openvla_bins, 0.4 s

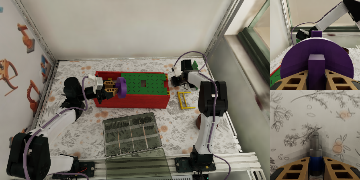R 271 -54 1067, -16 10 98, 96 -24 18, 14. L -91 -10 726, 97 -21 12, 24 84 -49, 18. Camera 879, 1 -54 -84

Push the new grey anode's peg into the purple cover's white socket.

127 110 99 128 128 129 0 128 128 128 128 128 128 0
